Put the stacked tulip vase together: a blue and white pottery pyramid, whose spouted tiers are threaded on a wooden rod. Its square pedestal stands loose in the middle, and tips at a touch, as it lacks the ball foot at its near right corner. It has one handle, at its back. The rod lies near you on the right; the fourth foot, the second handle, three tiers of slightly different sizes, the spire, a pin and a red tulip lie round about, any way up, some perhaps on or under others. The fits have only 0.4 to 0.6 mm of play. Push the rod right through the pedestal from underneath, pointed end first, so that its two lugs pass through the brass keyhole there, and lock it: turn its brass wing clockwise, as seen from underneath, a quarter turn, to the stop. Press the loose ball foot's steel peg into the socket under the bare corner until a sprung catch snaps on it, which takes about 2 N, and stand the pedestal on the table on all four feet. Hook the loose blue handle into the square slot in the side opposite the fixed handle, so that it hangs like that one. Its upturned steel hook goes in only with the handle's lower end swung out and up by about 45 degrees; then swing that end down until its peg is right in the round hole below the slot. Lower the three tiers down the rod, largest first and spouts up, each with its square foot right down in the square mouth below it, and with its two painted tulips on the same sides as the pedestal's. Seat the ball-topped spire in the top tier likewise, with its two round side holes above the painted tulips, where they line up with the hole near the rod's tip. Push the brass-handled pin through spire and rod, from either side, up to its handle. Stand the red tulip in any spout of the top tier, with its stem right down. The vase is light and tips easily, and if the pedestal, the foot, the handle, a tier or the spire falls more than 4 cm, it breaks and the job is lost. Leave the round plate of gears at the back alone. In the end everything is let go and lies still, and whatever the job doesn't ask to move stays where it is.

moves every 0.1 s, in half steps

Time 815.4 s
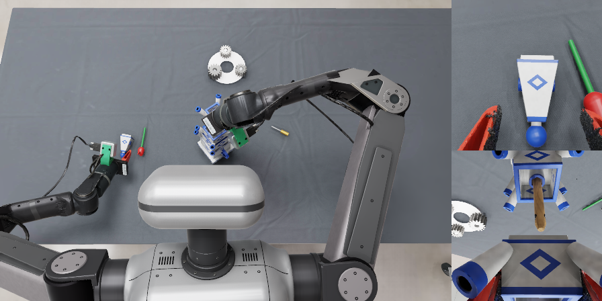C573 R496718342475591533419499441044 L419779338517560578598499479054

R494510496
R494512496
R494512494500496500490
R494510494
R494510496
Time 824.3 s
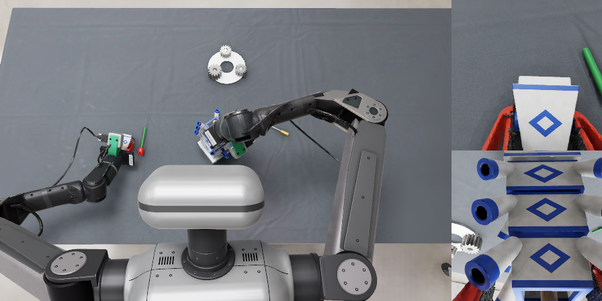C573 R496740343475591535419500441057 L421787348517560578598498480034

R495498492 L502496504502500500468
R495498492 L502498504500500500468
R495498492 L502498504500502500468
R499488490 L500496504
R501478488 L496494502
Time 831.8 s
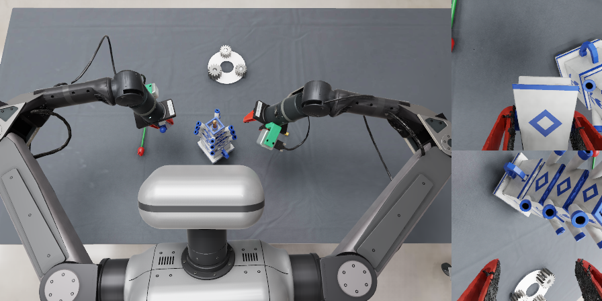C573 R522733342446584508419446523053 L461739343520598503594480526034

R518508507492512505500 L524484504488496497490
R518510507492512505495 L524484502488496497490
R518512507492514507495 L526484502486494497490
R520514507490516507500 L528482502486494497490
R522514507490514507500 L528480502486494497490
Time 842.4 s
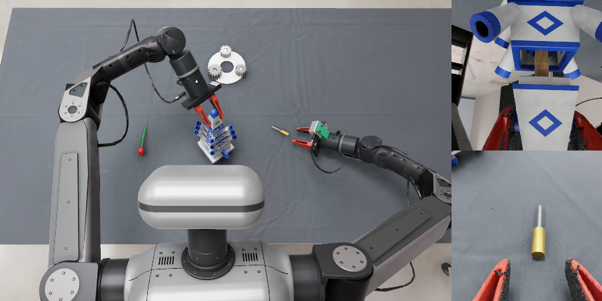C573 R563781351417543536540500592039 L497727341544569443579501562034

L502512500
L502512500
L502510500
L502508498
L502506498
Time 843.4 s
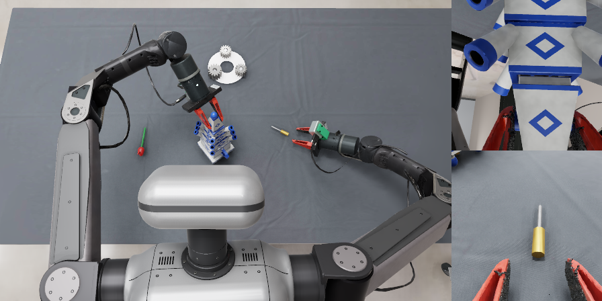C573 R563781351417543536540500592039 L497731341544569443579501562034

L502504498
L502504498
L502504498
L502506498
L502508500
L502510498
L502510498
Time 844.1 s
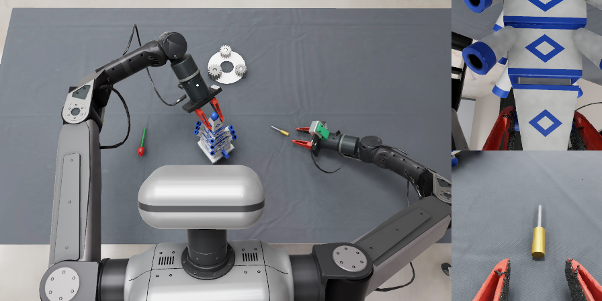C573 R563781351417543536540500592039 L497731341544569443579501561034

L502510498
L502510500
L502510498
L502508498
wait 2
R490504503500504500500
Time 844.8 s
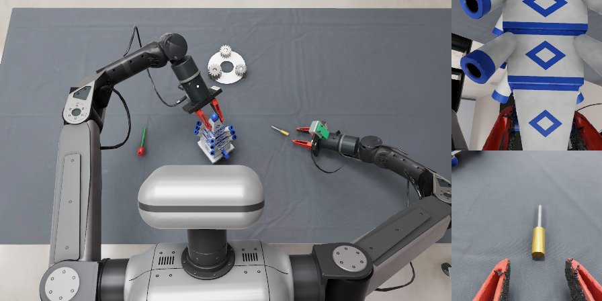C573 R563781351418543537541500591039 L497733341544569443579501561034

R479510509500510500500
R471512510498512500500
R476508502
R480508505500502500500 L500500502502500502514
R481514511500504498500 L500500502502500502505
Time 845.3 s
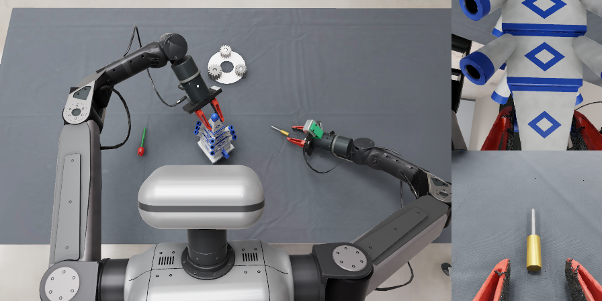C573 R559784354421544542547499588039 L498733341544570444579500562038

R479512509
R477510509 L498488498498500500508
R479512509 L496484502498500500510
R483512509 L489478509500502500506
R488508505 L485474513
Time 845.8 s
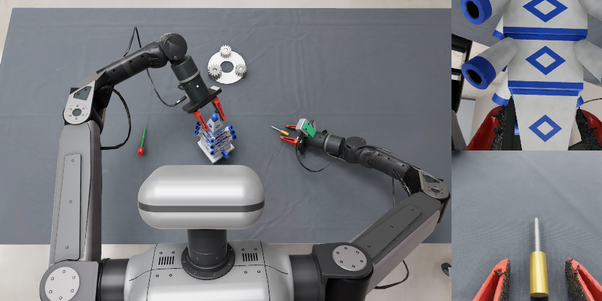C573 R554786356420543542547500588039 L497733342544569443579501562048

R492506505 L487474515
R498504504500502500461 L493480510
R500502502500502500461 L498488504
R500502500498502500476 L500492502
R500502500500502498490 L498492502
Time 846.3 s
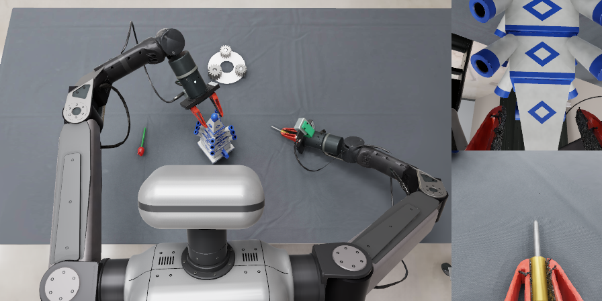C573 R553786356421543543548501588011 L496731343544570443579501562048

R500502500500500498490 L498492500
R504502502500502498490 L498494500
R502498500 L493488508
R502496500 L489482513
R504496502 L487478519
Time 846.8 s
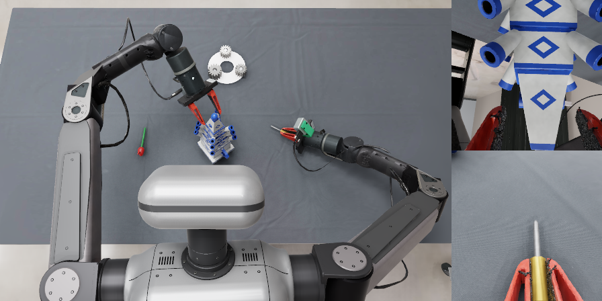C573 R553786356421544543548500588011 L494728345543570443579501561048

R506494502 L489478519
R506494502 L491482513
R506482502 L498490506
R506474500
R506470502
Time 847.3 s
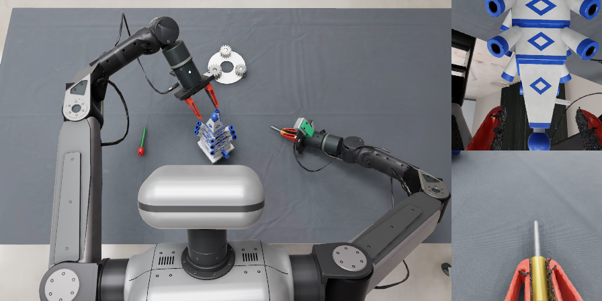C573 R553785356421544543548501587011 L493725347543570443579501561048

R506470506
R504470506
R504472504
R506474504
R506476504
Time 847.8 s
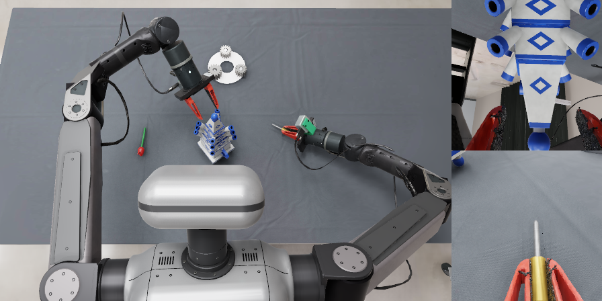C573 R553781356421544543548501587011 L493725347543570443579501561048

R506480504
R504480504
R504480504
R504480504
R504482502
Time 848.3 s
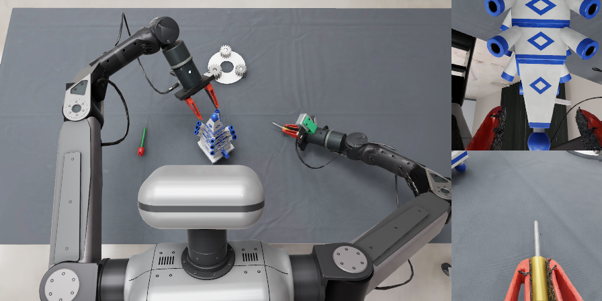C573 R553778356421544543548501587011 L493725347543570443579501561048

R504482502
R504482504
R504484504
R504484504
R504486502
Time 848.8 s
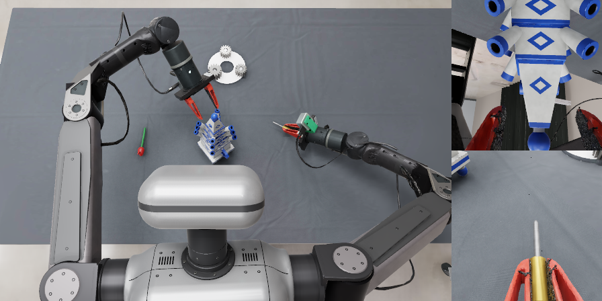C573 R553776356421544543548501588011 L493725347543570443579501561048

R504486504
R504486502
R502484504
R504486504
R504486504
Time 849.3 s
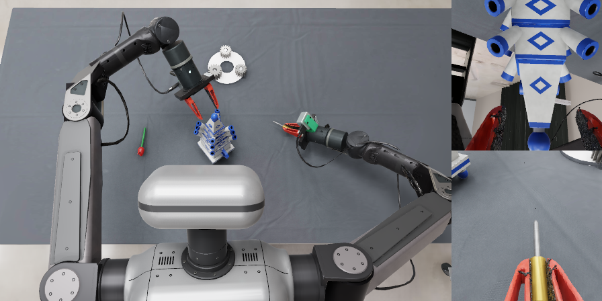C573 R553775356421544543548501587011 L493725347543570443579501561048

R504486502
R504484502
R504486502
R504486504
R502488504
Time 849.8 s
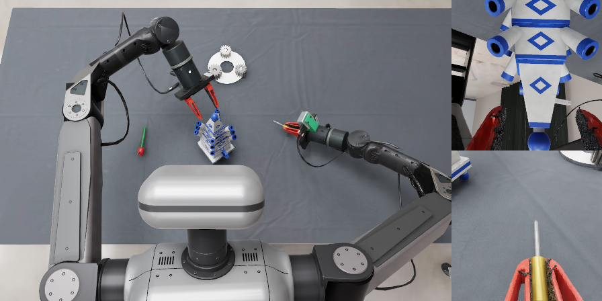C573 R553774356421544543548501587011 L493725347543570443579501561048

R502490502
R504490502
R504492502
R504492502
R502494502
